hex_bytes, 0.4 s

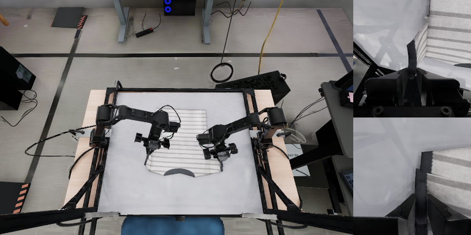R 248 1011 207, 21 87 -46, -97 14 -17, 12. L -147 940 228, -31 74 -60, 95 30 -12, 12. Camera 1035, 0 91 42, 100 0 0

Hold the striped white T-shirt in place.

800800800800800800FFF7F29077BC81F7B7710FFF
